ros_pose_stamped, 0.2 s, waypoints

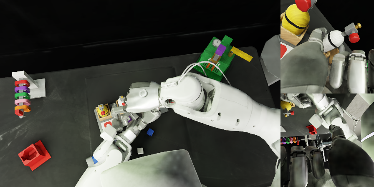R 358 29 252, -14 37 -92, -63 -75 -20, 58, tips -59 -61 202, -56 -129 201, -27 -76 100, -7 -79 93, 14 -82 85. L 470 37 80, 99 14 0, 14 -99 2, 54, tips -52 64 198, -50 128 198, -26 77 98, -6 78 94, 16 80 88. Camera 170 25 1028, 32 -6 -94, -18 -98 0
right_pose: {position: {x: 0.3584, y: 0.0294, z: 0.2525}, orientation: {x: -0.926, y: 0.322, z: 0.126, w: 0.154}}
right_gripper: {position: 0.0577}
right_thumb: {thumb_x: -0.0595, thumb_y: -0.0607, thumb_z: 0.2020}
right_index: {index_x: -0.0562, index_y: -0.1293, index_z: 0.2011}
right_middle: {middle_x: -0.0274, middle_y: -0.0760, middle_z: 0.0998}
right_ring: {ring_x: -0.0070, ring_y: -0.0787, ring_z: 0.0926}
right_little: {little_x: 0.0139, little_y: -0.0820, little_z: 0.0845}
left_pose: {position: {x: 0.4696, y: 0.0368, z: 0.0797}, orientation: {x: -0.707, y: -0.055, z: -0.704, w: 0.041}}
left_gripper: {position: 0.0541}
left_thumb: {thumb_x: -0.0520, thumb_y: 0.0637, thumb_z: 0.1980}
left_index: {index_x: -0.0502, index_y: 0.1280, index_z: 0.1984}
left_middle: {middle_x: -0.0258, middle_y: 0.0772, middle_z: 0.0985}
left_ring: {ring_x: -0.0055, ring_y: 0.0783, ring_z: 0.0940}
left_little: {little_x: 0.0159, little_y: 0.0804, little_z: 0.0882}

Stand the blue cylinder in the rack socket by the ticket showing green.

right_pose: {position: {x: 0.3586, y: 0.0294, z: 0.2524}, orientation: {x: -0.926, y: 0.321, z: 0.126, w: 0.154}}
right_gripper: {position: 0.0604}
right_thumb: {thumb_x: -0.0595, thumb_y: -0.0608, thumb_z: 0.2020}
right_index: {index_x: -0.0561, index_y: -0.1290, index_z: 0.2011}
right_little: {little_x: 0.0139, little_y: -0.0819, little_z: 0.0846}
left_pose: {position: {x: 0.4617, y: 0.0367, z: 0.0867}, orientation: {x: -0.706, y: -0.055, z: -0.704, w: 0.042}}
left_gripper: {position: 0.0567}
left_thumb: {thumb_x: -0.0519, thumb_y: 0.0637, thumb_z: 0.1980}
